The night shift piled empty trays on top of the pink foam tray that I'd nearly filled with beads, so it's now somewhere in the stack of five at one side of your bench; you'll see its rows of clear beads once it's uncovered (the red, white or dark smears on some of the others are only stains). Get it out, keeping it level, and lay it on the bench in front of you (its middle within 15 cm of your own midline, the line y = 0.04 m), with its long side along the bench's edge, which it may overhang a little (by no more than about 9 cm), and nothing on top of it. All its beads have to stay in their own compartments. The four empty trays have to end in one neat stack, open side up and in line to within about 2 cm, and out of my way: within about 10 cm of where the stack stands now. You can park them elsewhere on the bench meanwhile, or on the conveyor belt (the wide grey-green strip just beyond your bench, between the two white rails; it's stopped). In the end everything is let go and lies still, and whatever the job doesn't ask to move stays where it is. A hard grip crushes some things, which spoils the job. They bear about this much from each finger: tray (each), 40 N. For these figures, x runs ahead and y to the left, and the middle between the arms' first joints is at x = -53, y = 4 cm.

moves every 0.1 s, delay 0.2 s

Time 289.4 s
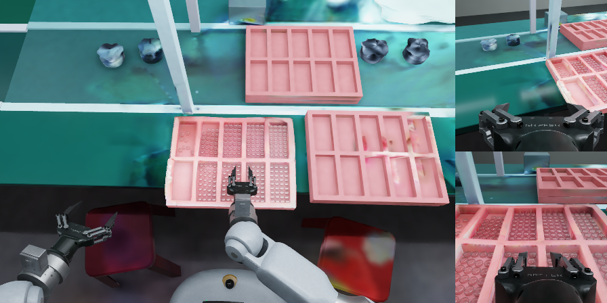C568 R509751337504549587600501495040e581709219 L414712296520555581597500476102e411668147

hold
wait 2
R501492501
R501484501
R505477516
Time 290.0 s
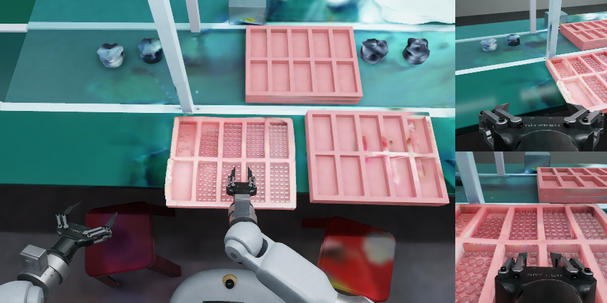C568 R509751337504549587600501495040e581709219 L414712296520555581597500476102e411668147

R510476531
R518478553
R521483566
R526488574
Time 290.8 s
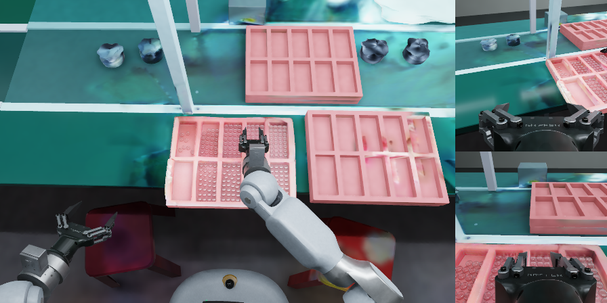C568 R519740372502550587600501497040e581704240 L414712296520555581597500476102e411668147

R526494573
R525496569
R524497564e490471545
R519499545e494475534
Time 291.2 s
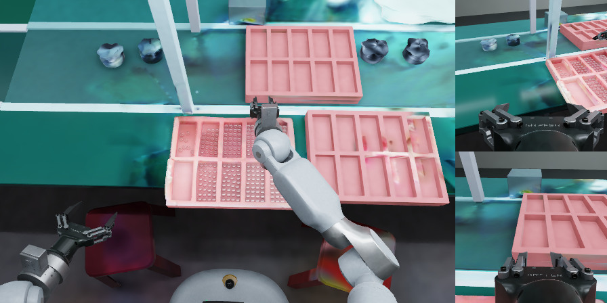C568 R528738400502550587600501497040e578697259 L414712296520555581597500476102e411668147

R514499530
R505501513
R503499505
R500498501
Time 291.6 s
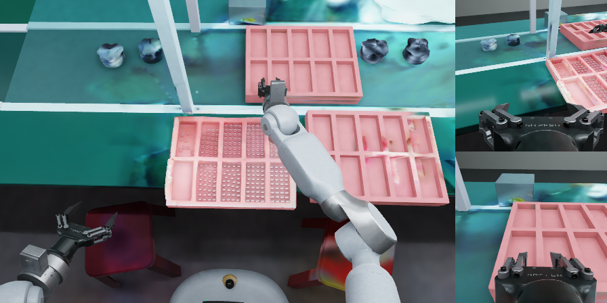C568 R535738416503550587600501496040e575689271 L414712296520555581597500476102e411668147

R500498501
R500498501
R500498501
R500498501
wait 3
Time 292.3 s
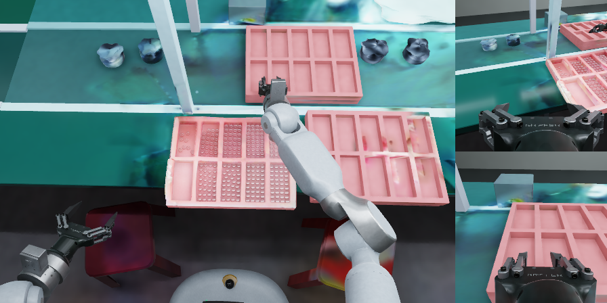C568 R535738416503550587600501496040e575688271 L414712296520555581597500476102e411668147

R500506501
R501512501
R501520500
R501524499
R501521499
R501516498
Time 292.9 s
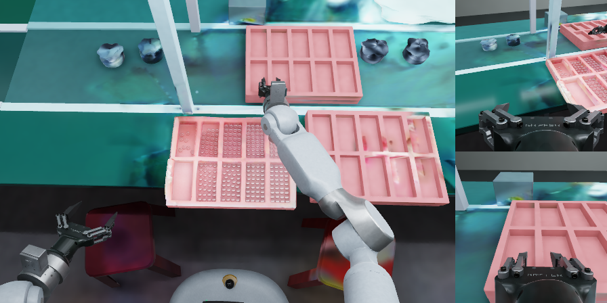C568 R535742417503549587600501496040e574688272 L414712296520555581597500476102e411668147

R501508499499500500466
R500504499499500500466e503497502
R500503499500500500477e503497502
R501501500500500499492
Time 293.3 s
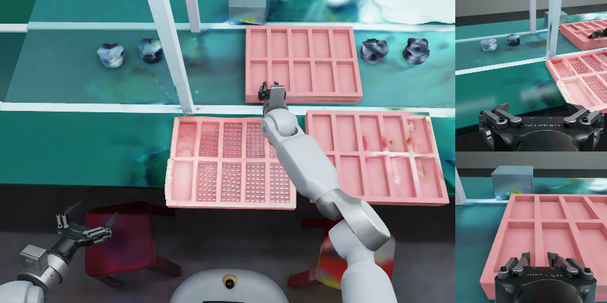C568 R535747417503550587600501495023e572689272 L414712296520555581597500476102e411668147

R503501500500500499492
R503501500500500500492
R502496500
R502491500
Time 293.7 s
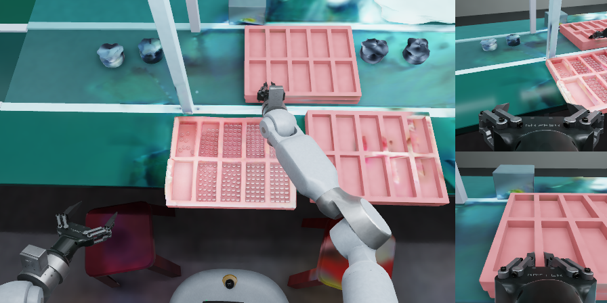C568 R535747417503550587600501496015e573688273 L414712296520555581597500476102e411668147

R500482500
R499475500
R499476501
R499480502
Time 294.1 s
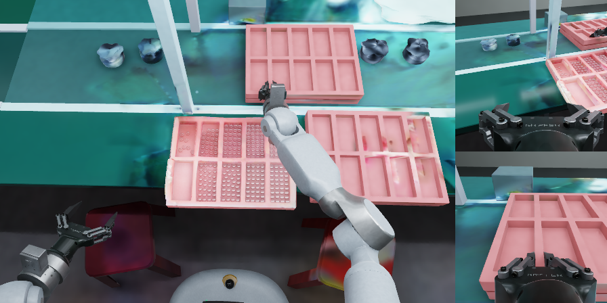C568 R536743416503550586600501496015e574688272 L414712296520555581597500476102e411668147

R499490501
R499495501e503496503
R500498501e503496503
R500497501
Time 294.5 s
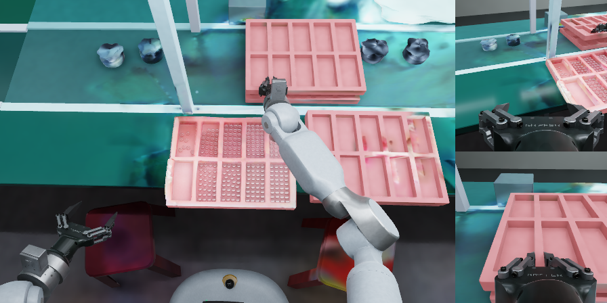C568 R535738416503550587600501496015e576687272 L414712296520555581597500476102e411668147

R499498501
hold
hold
hold
hold
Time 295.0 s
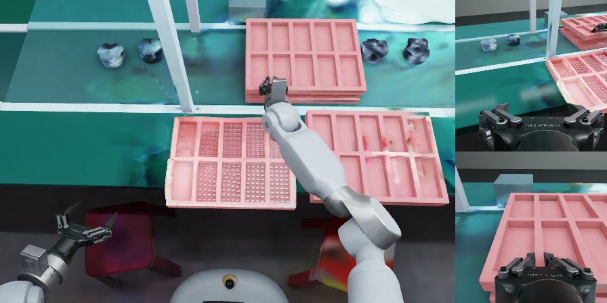C568 R535738417503550587600501496015e577686273 L414712296520555581597500476102e411668147

hold
R501494499
R501488497
R509486485
R516487473
R526495456
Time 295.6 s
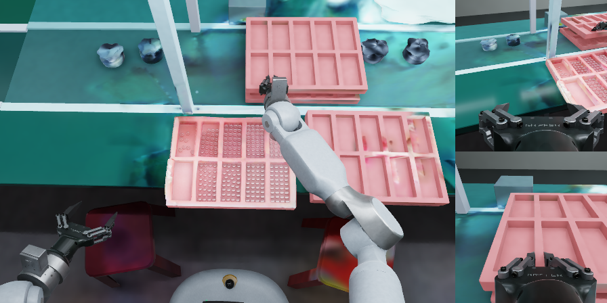C568 R536734415503550587600501496015e580686271 L414712296520555581597500476102e411668147

R528498445
R531500440
R530499440
R531498440
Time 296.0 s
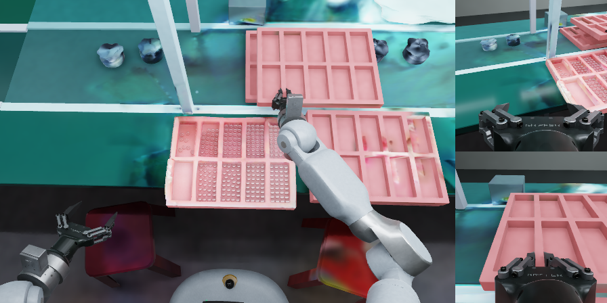C568 R546732398504550587600501495015e594689257 L414712296520555581597500476102e411668147

R531499440
R532499440
R532499440
R532499440
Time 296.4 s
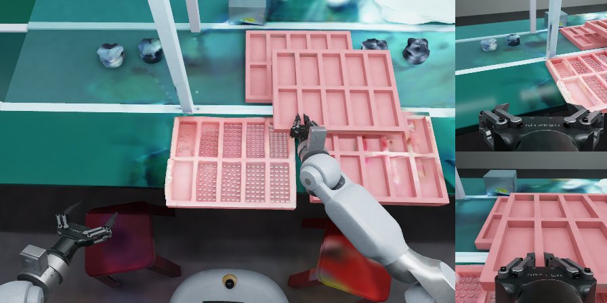C568 R558732373503550587600501495015e611686236 L414712296520555581597500476102e411668147

R532499440
R531500439
R532501439e530448457
R530503441e525444465
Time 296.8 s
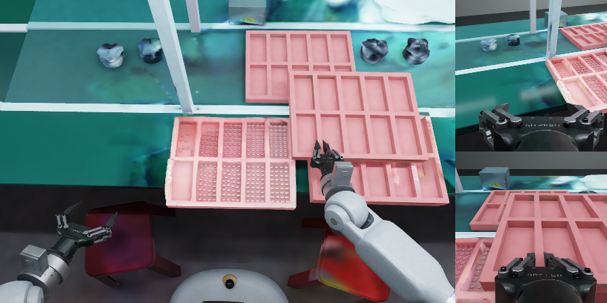C568 R571732349504549587600502495015e626673216 L414712296520555581597500476102e411668147

R529503444
R521510458
R513516471
R506515486
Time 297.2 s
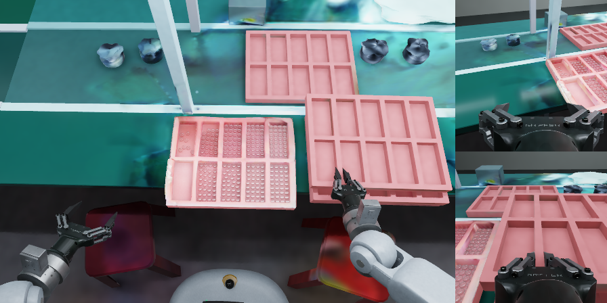C568 R583733327504549587600502495015e635652204 L414712296520555581597500476102e411668147

R504515493
R501508498500500499526
R500504499500500499526
R500502499500500500520
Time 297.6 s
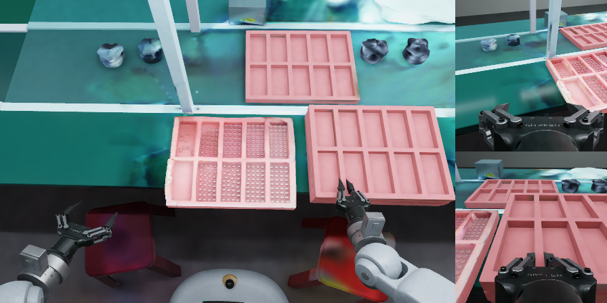C568 R585737322503549587600501496017e636647203 L414712296520555581597500476102e411668147

R500502499499500500505
R500502499
hold
hold
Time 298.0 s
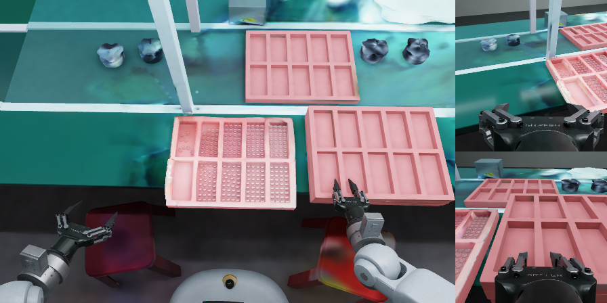C568 R585738322504549587600501495040e636648203 L414712296520555581597500476102e411668147

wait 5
R500492501
R500484501
R493478513
R487478522
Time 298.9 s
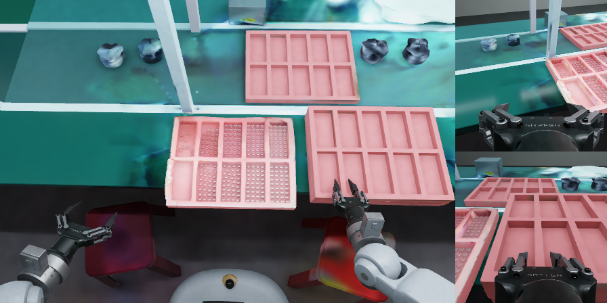C568 R585737322504550586600501495040e636648203 L414712296520555581597500476102e411668147

R476481543
R469488556
R465492565503501502500
R465495566e456573536
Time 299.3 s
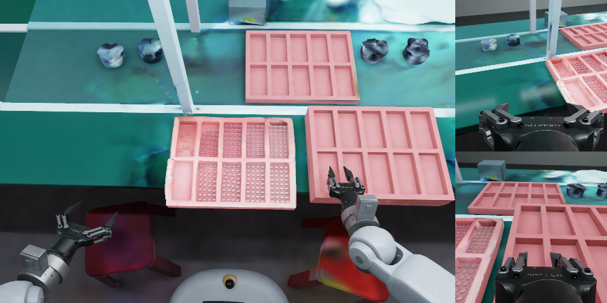C568 R579731333503551586600500496040e633657206 L414712296520555581597500476102e411668147

R465498566e454561545
R465498566
R466498566
R465500565
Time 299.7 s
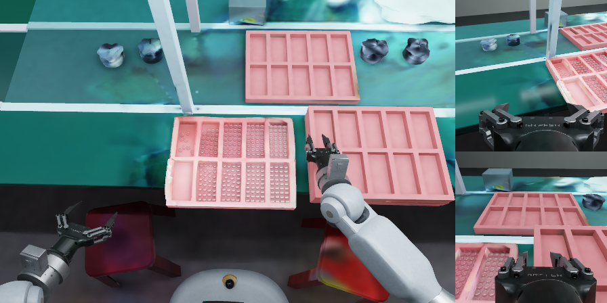C568 R565729359503550587600501496040e617684221 L414712296520555581597500476102e411668147

R465503565
R465507564
R466517562
R468525560
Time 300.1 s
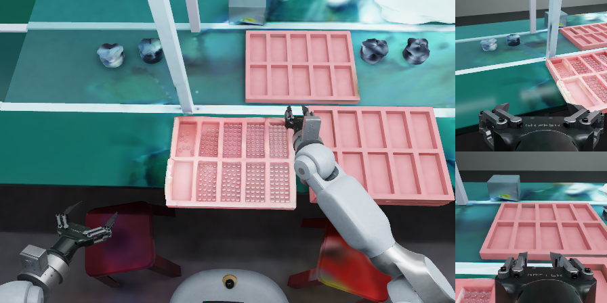C568 R551729386503549587600502496040e600692244 L414712296520555581597500476102e411668147

R473532552
R477534546
R486528532
R492520520
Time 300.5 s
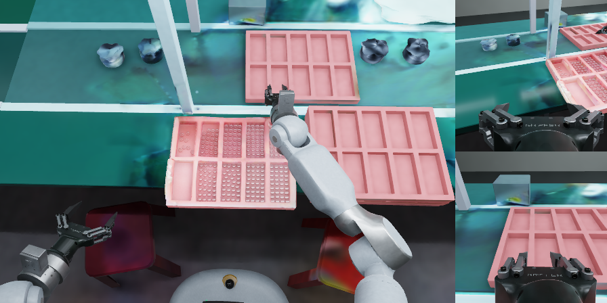C568 R537739411502548587600502496040e581691265 L414712296520555581597500476102e411668147

R499509510
R501504503
hold
hold
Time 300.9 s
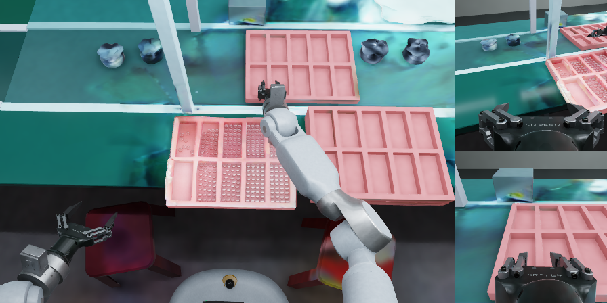C568 R535744417503549587600502495040e573689271 L414712296520555581597500476102e411668147

hold
R500506500
R500512500
R501520500
R501525500
